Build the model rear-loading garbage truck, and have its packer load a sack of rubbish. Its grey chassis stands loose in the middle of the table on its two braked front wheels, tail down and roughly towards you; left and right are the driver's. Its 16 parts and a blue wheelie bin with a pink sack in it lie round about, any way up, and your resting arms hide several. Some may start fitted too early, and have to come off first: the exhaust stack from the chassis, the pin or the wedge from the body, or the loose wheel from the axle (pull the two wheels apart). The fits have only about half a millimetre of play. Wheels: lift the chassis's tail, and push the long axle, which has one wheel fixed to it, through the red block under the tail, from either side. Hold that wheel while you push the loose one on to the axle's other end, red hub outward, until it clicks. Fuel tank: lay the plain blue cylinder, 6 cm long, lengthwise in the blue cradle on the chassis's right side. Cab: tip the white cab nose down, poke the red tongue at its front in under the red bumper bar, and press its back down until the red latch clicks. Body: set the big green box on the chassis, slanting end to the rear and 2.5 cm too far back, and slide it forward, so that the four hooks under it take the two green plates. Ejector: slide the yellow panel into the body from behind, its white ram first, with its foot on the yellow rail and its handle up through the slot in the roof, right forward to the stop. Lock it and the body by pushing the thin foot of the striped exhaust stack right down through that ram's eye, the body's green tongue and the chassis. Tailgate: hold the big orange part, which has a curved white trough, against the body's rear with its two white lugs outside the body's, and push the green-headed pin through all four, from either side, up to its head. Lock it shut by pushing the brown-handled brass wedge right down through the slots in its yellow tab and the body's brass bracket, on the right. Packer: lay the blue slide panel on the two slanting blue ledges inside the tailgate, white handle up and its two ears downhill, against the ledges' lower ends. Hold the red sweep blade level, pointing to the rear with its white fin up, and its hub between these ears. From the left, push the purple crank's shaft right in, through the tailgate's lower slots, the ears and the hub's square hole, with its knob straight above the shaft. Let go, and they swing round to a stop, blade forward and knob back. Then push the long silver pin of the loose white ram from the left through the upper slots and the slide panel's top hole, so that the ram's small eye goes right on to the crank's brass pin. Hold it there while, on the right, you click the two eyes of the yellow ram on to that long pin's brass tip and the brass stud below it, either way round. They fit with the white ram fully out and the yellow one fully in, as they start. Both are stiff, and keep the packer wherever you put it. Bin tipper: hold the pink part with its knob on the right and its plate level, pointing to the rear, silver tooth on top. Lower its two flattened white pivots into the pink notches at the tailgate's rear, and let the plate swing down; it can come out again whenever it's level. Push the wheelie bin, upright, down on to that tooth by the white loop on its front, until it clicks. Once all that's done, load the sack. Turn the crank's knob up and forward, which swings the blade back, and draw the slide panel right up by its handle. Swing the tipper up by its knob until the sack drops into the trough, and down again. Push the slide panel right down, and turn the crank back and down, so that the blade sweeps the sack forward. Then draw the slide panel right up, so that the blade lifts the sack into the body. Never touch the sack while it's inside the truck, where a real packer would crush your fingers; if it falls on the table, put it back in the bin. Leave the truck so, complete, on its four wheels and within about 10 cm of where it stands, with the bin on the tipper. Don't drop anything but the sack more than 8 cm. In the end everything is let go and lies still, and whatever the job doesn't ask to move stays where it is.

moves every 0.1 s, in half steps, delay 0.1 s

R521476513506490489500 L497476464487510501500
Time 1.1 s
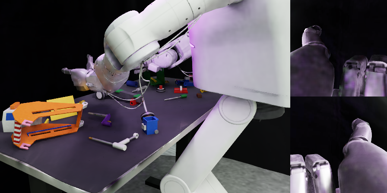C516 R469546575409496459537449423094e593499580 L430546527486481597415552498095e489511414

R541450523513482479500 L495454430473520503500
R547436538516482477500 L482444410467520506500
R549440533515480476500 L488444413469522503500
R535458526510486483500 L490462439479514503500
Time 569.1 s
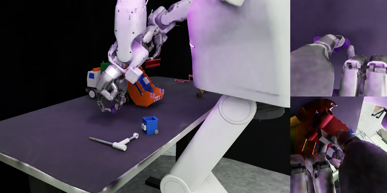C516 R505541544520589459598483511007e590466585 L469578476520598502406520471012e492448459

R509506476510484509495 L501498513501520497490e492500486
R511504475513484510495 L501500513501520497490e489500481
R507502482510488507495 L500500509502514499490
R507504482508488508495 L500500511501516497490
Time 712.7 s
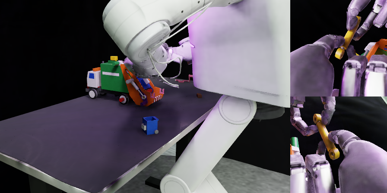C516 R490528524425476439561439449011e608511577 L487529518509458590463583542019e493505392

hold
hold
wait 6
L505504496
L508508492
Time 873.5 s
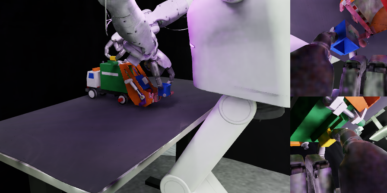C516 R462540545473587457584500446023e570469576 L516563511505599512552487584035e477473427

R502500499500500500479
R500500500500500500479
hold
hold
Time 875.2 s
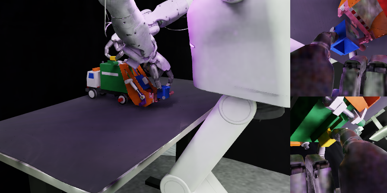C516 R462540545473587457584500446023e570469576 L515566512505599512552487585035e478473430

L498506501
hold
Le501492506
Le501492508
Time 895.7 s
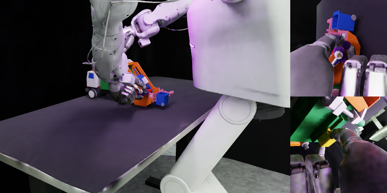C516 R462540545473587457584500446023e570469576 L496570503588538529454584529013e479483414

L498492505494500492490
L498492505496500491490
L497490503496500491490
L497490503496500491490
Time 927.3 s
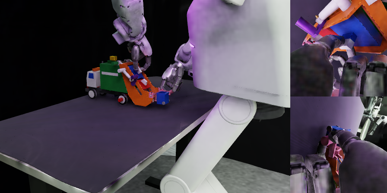C516 R525574527500556417568439459012e599482586 L491551528471594518553500585010e484451444

R500492500
R500494500
R500494500
R498492501
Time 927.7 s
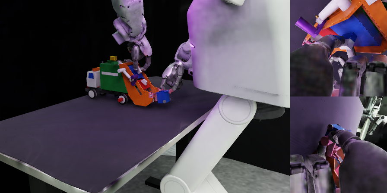C516 R525572527499556417568439459012e600481586 L490551528471594518553500585010e484451444

R498492501
R498492501
R498492501
R498492501
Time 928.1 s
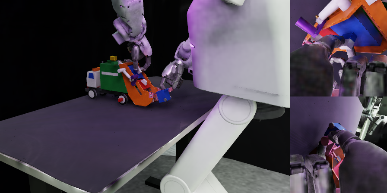C516 R525571527500556417568439459012e600481587 L490551528471594518553500585010e484451444

R498492501
R498494501
R496494502
R496494502
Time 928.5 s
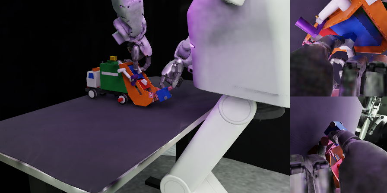C516 R524570527500556417568439459012e601480587 L490551528471594518553500585010e484451444

R496492502
R496492502
R496492502
R495494502
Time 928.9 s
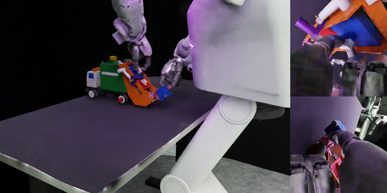C516 R524568527500556417568439459012e601479587 L490551528471594518553500585010e484451444

R495494502
R495494502
R495494504
R495494504
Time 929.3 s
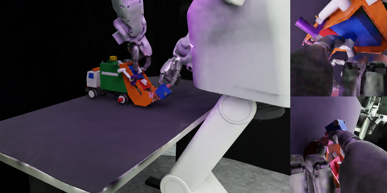C516 R523567528500556417568439459012e601479587 L490551528471594518553500585010e484451444

R495494502
R495496502
R493496505
R493496505
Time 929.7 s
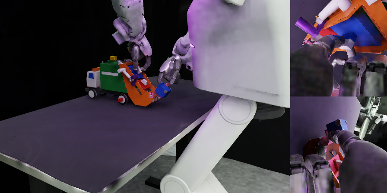C516 R522566528500556417568439459012e600478587 L490551528471594518553500585010e484451444

R493496505
R493496503
R493496503
R493498505
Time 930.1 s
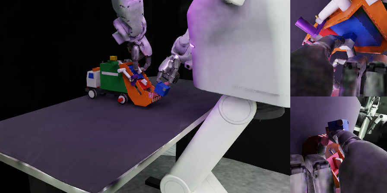C516 R521565529500556417568439459012e600478587 L491551528471594518553500585010e484451444

R493498505
R493496505
R493498505
R493498505
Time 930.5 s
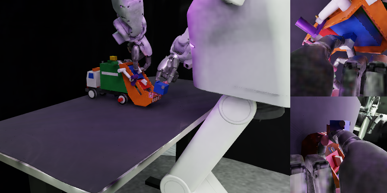C516 R520565530500556417568439459012e600478587 L491551528471594518553500585010e484451444

R493498505
R493498505
R493500503
R493500503
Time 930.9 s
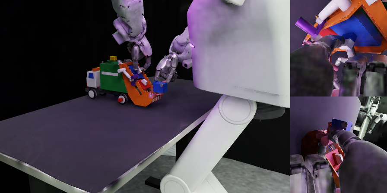C516 R518565531500556417568439459012e599478587 L491551528471594518553500585010e484451444

R493500505
R493500505
R493500503
R493500503
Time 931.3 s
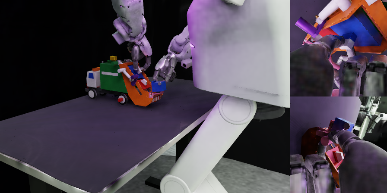C516 R517565531500556417568439459012e598478587 L491551528471594518553500585010e484451444

R495500504
R495502504
R493502503
R493502503
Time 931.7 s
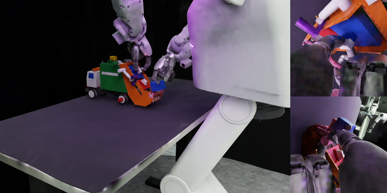C516 R516565532499556417568439459012e597478586 L491551528471594518553500585010e484451444

R495502502
R495502502
R495502504
R495502504
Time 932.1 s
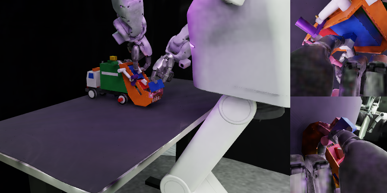C516 R515565533500556417568439459012e596478586 L491551528471594518553500585010e484451444

R493504503
R493504503
R495504502
R495504502
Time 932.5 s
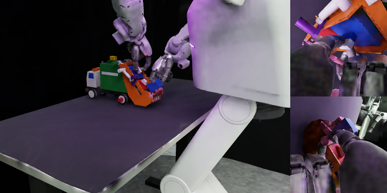C516 R513566534499556417568439459012e595479586 L491551528471594518553500585010e484451444

R495504502
R497504503
R497504503
R496502502
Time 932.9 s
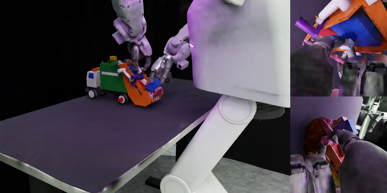C516 R513567534499556417568439459012e594479586 L491551528471594518553500585010e484451444

hold
hold
hold
R502498499
R504498498
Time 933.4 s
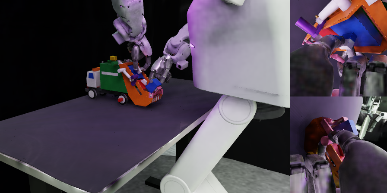C516 R513567534500556417568439459012e594479586 L491551528471594518553500585010e484451444

R505496498
R505496498
R505496498
R504498498
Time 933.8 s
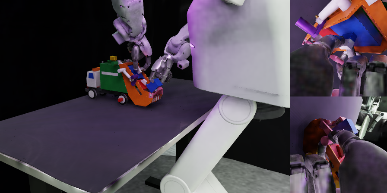C516 R514566533500556417568439459012e595479586 L491551528471594518553500585010e484451444

R504498498
R505498498
R505498498
R505498498
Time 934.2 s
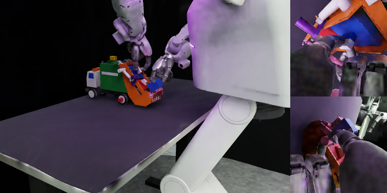C516 R514565533499556417568439459012e596479586 L491551528471594518553500585010e484451444

R507498497
R505498498
R504498498
R505500498
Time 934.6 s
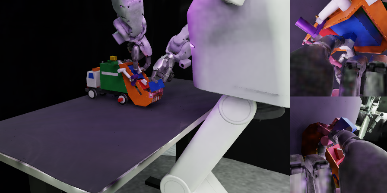C516 R515565532500556417568439459012e597478586 L491551528471594518553500585010e484451444

R507500497
R507498497
R505498498
R504500498
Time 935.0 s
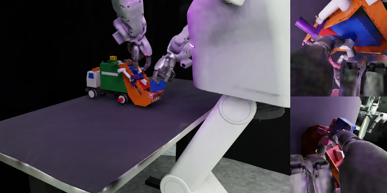C516 R517565532500556417568439459012e598478586 L491551528471594518553500585010e484451444

R505500498
R507500497
R507500497
R505502498
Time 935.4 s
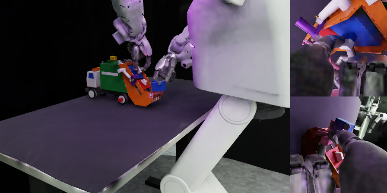C516 R518564531499556417568439459012e598478587 L491551528471594518553500585010e484451444

R505502498
R505500498
R505500498
R505502496
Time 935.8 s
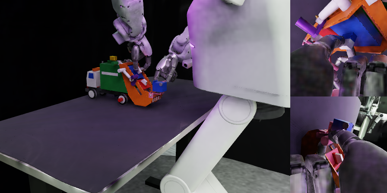C516 R519565530499556417568439459012e599478587 L491551528471594518553500585010e484451444

R507502495
R507502497
R507504497
R505502498
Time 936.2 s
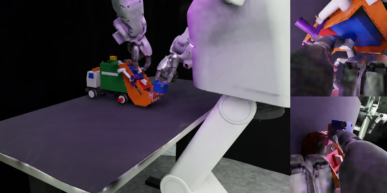C516 R520565530499556417568439459012e600478587 L491551528471594518553500585010e484451444

R505502498
R505504498
R505504498
R505504496
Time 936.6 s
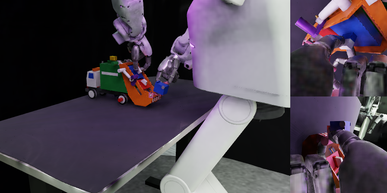C516 R521566529499556417568439459012e600478587 L491551528471594518553500585010e484451444

R507504495
R505502498
R505502498
R505504498
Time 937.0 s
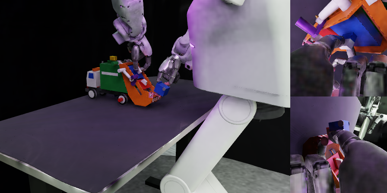C516 R522566529499556417568439459012e600478587 L490551528471594518553500585010e484451444

R505506498
R505506496
R505506496
R505504498
